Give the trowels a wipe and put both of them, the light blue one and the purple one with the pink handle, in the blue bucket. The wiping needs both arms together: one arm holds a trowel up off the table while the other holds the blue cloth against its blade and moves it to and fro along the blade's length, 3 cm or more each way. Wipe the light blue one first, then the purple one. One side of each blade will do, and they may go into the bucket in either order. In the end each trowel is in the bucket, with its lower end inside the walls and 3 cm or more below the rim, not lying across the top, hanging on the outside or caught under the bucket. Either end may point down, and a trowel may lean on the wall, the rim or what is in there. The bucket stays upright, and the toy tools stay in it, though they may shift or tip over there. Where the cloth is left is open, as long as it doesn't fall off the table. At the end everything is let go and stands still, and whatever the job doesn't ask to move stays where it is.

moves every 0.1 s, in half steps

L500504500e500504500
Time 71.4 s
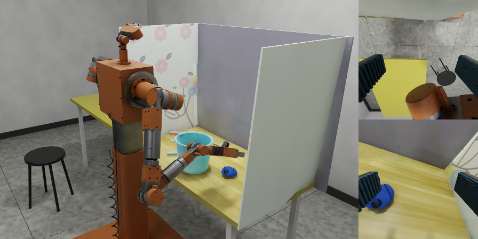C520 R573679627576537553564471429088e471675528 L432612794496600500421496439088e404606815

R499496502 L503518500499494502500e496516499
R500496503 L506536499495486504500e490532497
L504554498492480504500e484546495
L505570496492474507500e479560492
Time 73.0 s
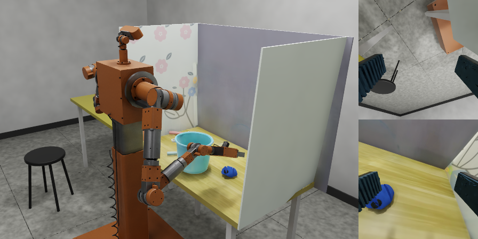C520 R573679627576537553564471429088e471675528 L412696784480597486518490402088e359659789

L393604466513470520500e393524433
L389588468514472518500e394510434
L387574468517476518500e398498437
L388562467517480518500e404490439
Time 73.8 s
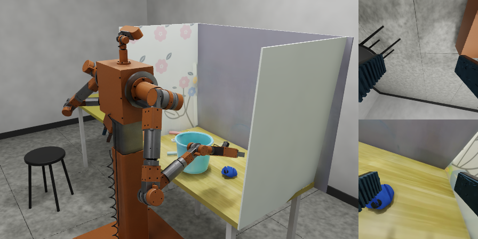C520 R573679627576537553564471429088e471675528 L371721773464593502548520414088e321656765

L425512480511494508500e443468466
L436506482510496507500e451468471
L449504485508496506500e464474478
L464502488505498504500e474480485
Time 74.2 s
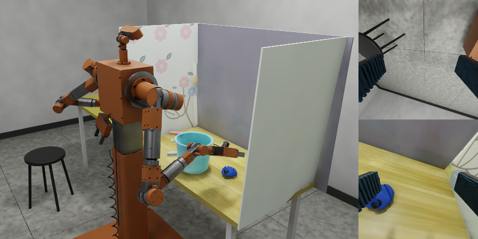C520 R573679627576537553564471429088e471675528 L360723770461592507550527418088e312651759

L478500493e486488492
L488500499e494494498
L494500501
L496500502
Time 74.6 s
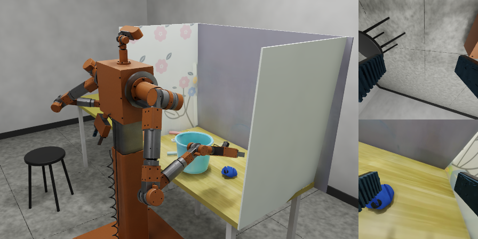C520 R573679627576537553564471429088e471675528 L359723769460592507550528418088e311650758

L496500502
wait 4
L502502497e504506495
L508508486e505520479
L518516469500498497500e509536454
L529522451498496493500e516550432
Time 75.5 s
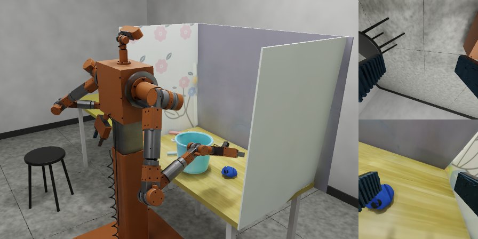C520 R573679627576537553564471429088e471675528 L361725765461592507551528418088e312655751

L541524438499496492500e523562412
L555524426498496489500e539570397
L572522416498494486500e554574383
L583514412498492486500e572572376
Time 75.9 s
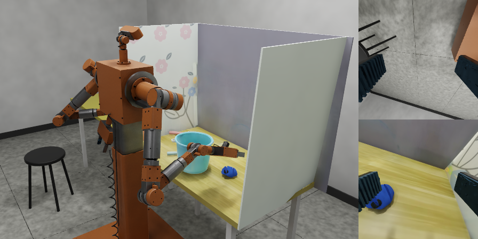C520 R573679627576537553564471429088e471675528 L373730749468595506556524420088e322669729

L597502410496492485500e588568374
L607490410496490485500e603558375
L612480416498490483500e612544379
L614470420496490482500e616530384
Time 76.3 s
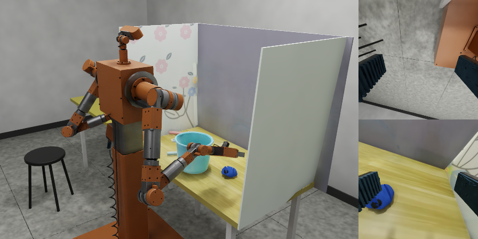C520 R573679627576537553564471429088e471675528 L395727731479598503563516424088e343681703

L609460427495488484500e619518394
L599454437496486485500e613506407
L585454449496488485500e599496424
L570458460497492488500e581492441
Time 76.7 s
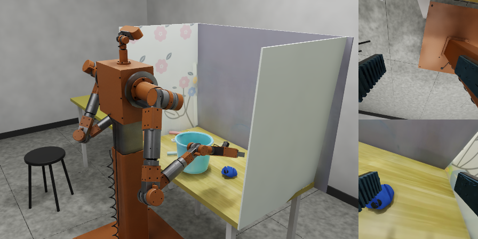C520 R573679627576537553564471429088e471675528 L414717719489599499571507429088e365682685

L551466471496494492500e563492459
L529480484498496496500e537494477
L511494496e510496490
hold
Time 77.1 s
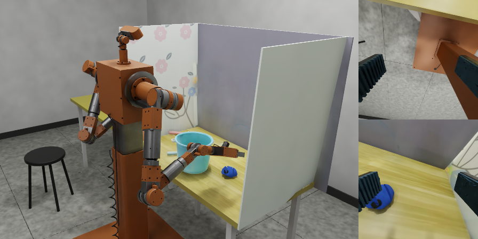C520 R573679627576537553564471429088e471675528 L420713717492600498572504431088e373681680

hold
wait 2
L534502505502510491500e507506510
L619506511506532475500e532520541
L706504508513556460500e563532576
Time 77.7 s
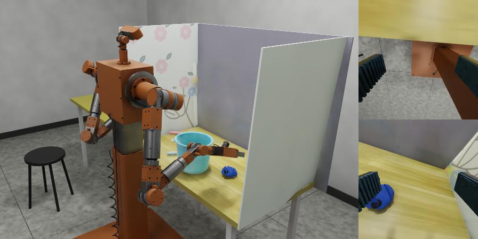C520 R573679627576537553564471429088e471675528 L438714717505600501560498420088e378683686

L749494493517572453500e583532599
L738484475518570456500e590524604
L691482467513558465500e580514594
L614486477507536480500e553504559
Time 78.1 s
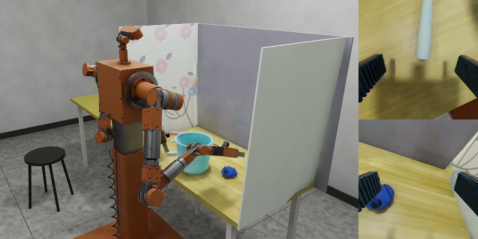C520 R573679627576537553564471429088e471675528 L483711712536593501516495401088e393688704

L544494495505514494500e522500524
L507500500
hold
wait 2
R498506509500498503500e508500499
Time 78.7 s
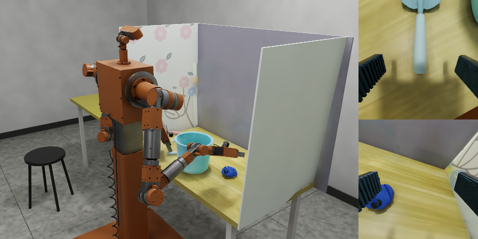C520 R573679628576537553564471429088e473675528 L487711711537593501512497401088e396688707

R493520532501490508500e534504498
R487536558501478516500e567508497
R484550572497470520500e596506494
R482560574492468524500e620502497
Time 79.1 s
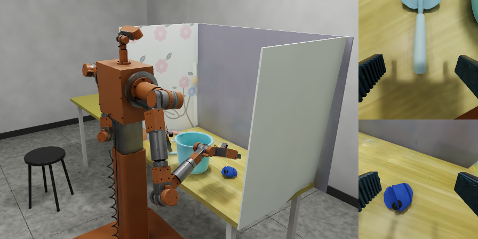C520 R569688641560547565579481441088e487676527 L487711711537593501512497401088e396688707

R484564562488466526500e630492496
R488562543485468526500e630480496
R497558520482472524500e624472494
R508550499480478520500e608464493
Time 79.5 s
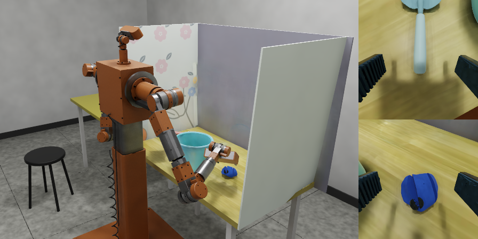C520 R566702648532565569592494462088e512672526 L487711711537593501512497401088e396688707

R512538487481484519500e589464494
R515524484486488515500e566468494
R512510487492494507500e536480495
R508504493e514492498
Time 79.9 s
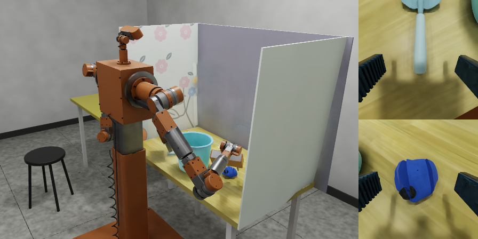C520 R568707645521573565595499469088e525666525 L487711711537593501512497401088e396688707

hold
hold
hold
hold
R501510506 L503508500498500499460
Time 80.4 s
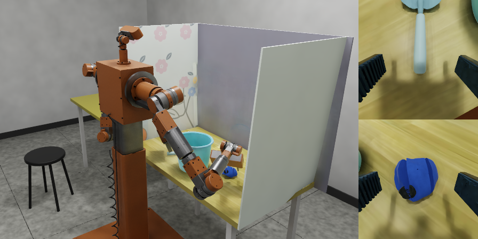C520 R568708645521573565595500469088e525666525 L487711711537593501512496401083e396688707

R502520511 L503516500498500499460
R498514509 L500512500500498500466
R500514507 L503512500502498501478e496498482
R503522512 L506516499500500500491e497498480
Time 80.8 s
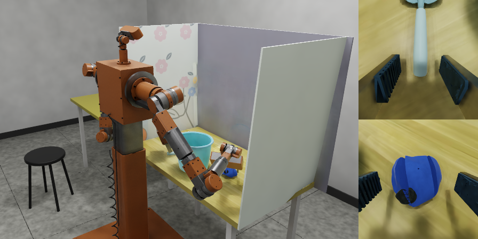C520 R568711647521573565595500469088e525668527 L487714711537593501512497401047e395688706

R501516508 L501510498
R500514507 L502512501
R502520511 L504516501
R501514508 L503512500
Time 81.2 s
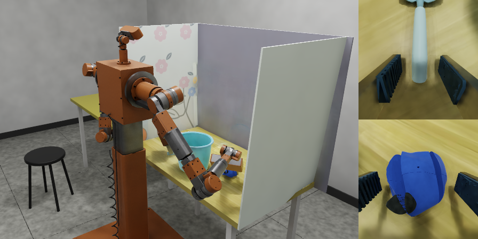C520 R569715649521573565595500469088e524670529 L488716711538593501512496401046e394688705

R500512507 L503510500e500498487
R501516508 L504512501e500498487
R501516508 L503512500
R501514508 L503512500
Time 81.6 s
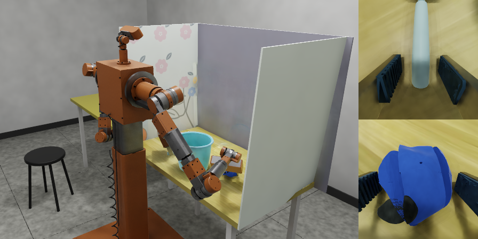C520 R569718651521573565595500469088e524671530 L489719711538593501512496401045e393688704

R501514508 L503512500
R501514506 L504510501
R502510504 L504508501
R500506503500500500460 L500504500499500502460
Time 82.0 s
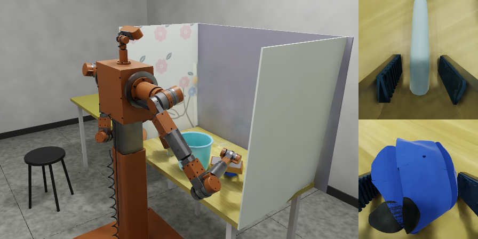C520 R570719652521573565595500469084e523672532 L490721712538593501512496401040e393688704

R499504502500500500460 L500500500499500502460
R500502500500500500460 L501500498500500500465
R501502498498500499460 L500502497500500500477
R500502497497500500460 L500500497500500500479
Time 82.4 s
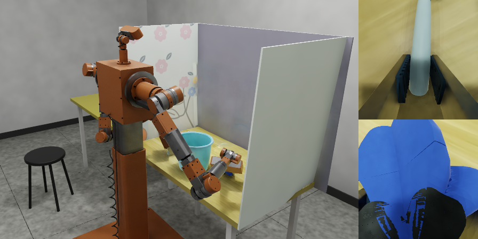C520 R570719653521573565595500469039e523672532 L490721712537593502512497401022e393688704

R497500500500500500460 L501500498500500500479
R502500501500500500466 L500502500500500500479
R500500500499500502467
R500500500500500500467
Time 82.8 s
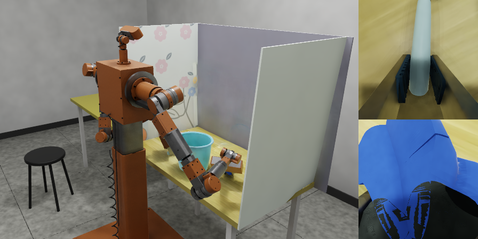C520 R570719653521573565595500470033e524672532 L490721712537593502512497401022e393688704

R501488498 L500488497
R498476499 L500476497
R500472500 L502472501
R502472501 L502472501
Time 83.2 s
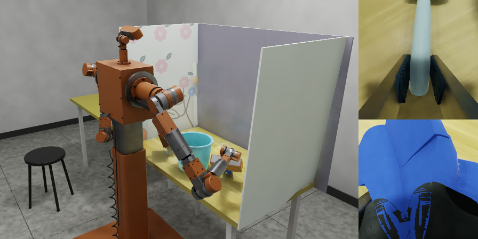C520 R569716652521574564595500470032e524672532 L488718711536593501512496401022e395688703

R502480501 L502480501
R502492501 L503492500e505496486
Le502498487
hold
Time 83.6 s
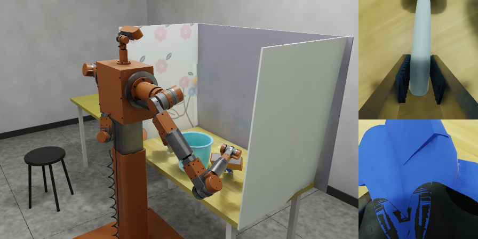C520 R569715652521574565595499470032e525671532 L489715711537593501511497401022e396687702

hold
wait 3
L501498498496498499490e502500501
L505494496490496497490e505500504
L512488494482492497490e509500504
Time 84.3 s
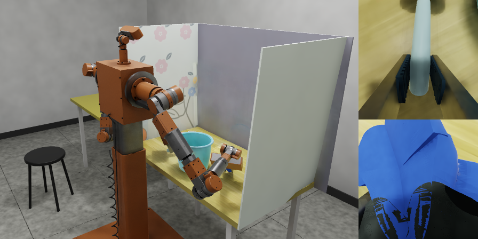C520 R569715652521574565595500470032e525671532 L489715710537593497513491401022e397687702

L518478489472486494490e516498509
L526464485464484491490e517498510
L529452484460482490490e520498513
L532436484455482487490e522498514
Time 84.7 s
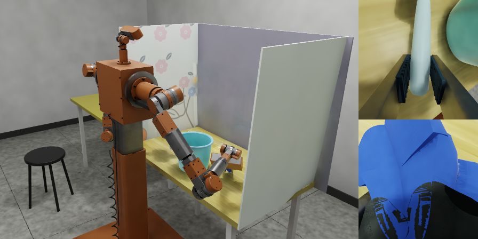C520 R569715652521573565595500470031e525671532 L495707706544586476523463410022e401687705

L532422484454484485490e524496515
L531408485451484486490e525496516
L528394486449486485490e527494517
L522386487450488483490e526494515
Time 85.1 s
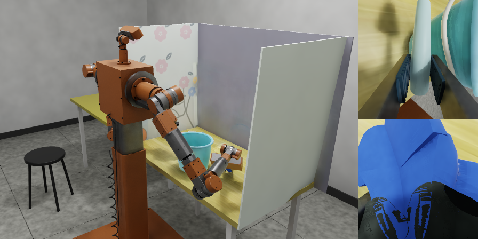C520 R569715652521573565595500470031e525671532 L501686702557567452526430434022e406686708

L514382491453492483490e525494513
L505380494458496483490e525494513
L496384495462498484490e523494512
L491394496466500485490e519494511
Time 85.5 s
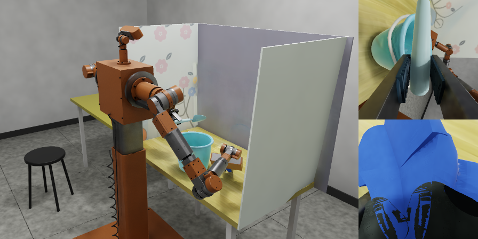C520 R569715652521573565595500470031e525671532 L501661700565541436518410460022e411685711

L487408498471502489490e517494510
L486424499477502491490e516494509
L487444498484502491490e509496504
L491468498492502494490e506498502
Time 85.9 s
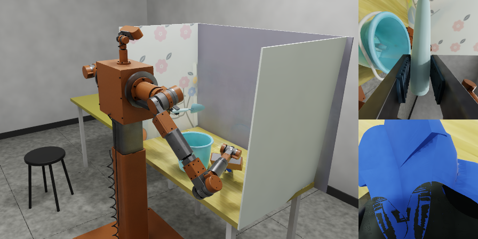C520 R569715652521573565595500470031e525671532 L499646699566527430512404474022e414684712

L497488500e503498502
hold
hold
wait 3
R504498505e502504507
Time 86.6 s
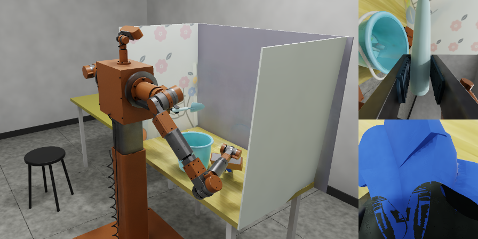C520 R569715652521574564595500470031e525672533 L499645699566526429511404475022e414684712

R511494518501500506490e507512528
R515486536500500513490e513522557
R517474558503500520490e518528583
R510460577507496525490e521528605
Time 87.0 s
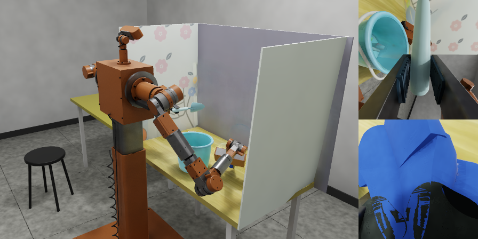C520 R572711661512575565595511470031e528676546 L499645699566526429511404475022e414684712

R497442595510488530490e525524628
R478426603513482532490e527516642
R459402612517474535490e526504653
R439384609521466535490e525490658
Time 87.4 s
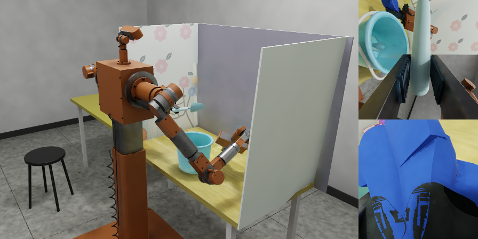C520 R565694682481568571592538488030e533678576 L499645699566526429511404475022e414684712

R424366603524458535490e521476657
R414360586525454531490e516464649
R410362568525452526490e510458634
R414370546525454523490e503456617
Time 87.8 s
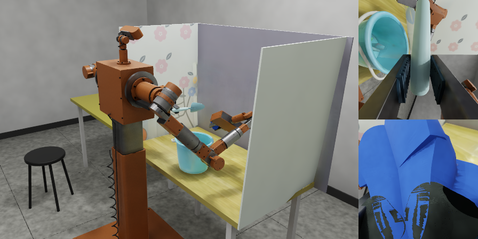C520 R547666698443547567578557526030e536671605 L499645699566526429511404475022e414684712

R429390529522460517490e500460594
R445420517517470510490e497468568
R468452506510482507490e499480539
R489482504503494502490e501492516
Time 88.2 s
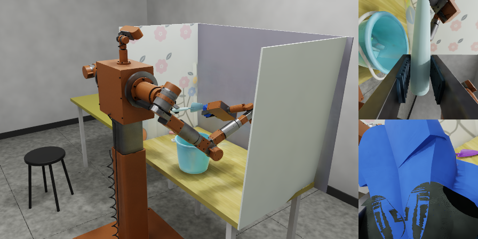C520 R537651701428535559567559546030e536665618 L499645699566526429511404475022e414684712

hold
hold
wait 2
R493498510
R486498519
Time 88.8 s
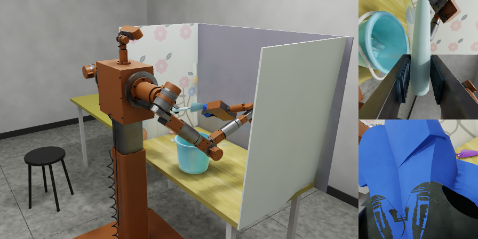C520 R536651702428535560567559546030e536665619 L499645699566526429511404475022e414684712

R483498522
R485496524
R487496520
R481498506
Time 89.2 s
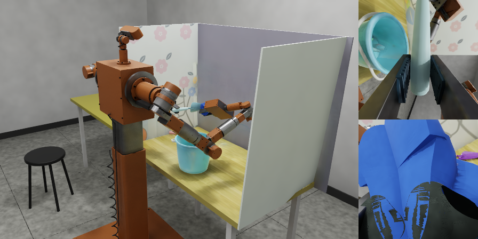C520 R533650706428536560567559546030e534665622 L499645700567525430511404475022e414684712

R474498495
R473498493
R473500493
R472500494
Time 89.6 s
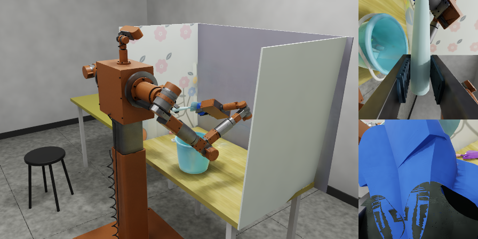C520 R527650705428536560567559546030e530667621 L499645700567525430510404475022e414684712

R472500494
R473500493
R473500493
R482500497
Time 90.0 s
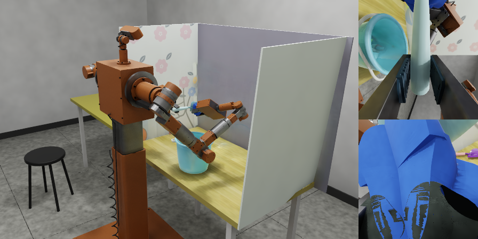C520 R522650703428536560567559546030e527669621 L499645700567525430510404475022e414684712

R504500505
R522498511
R525498513
R525498513
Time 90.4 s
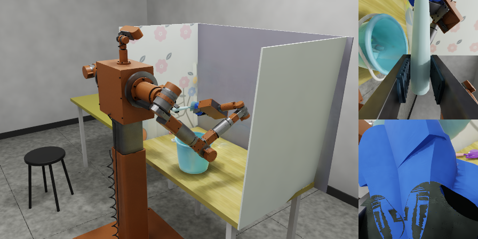C520 R525650705428535559566559546030e529668622 L499645700567525430510404476022e414684712

R525498513
R525498513
R523498512
R523498512
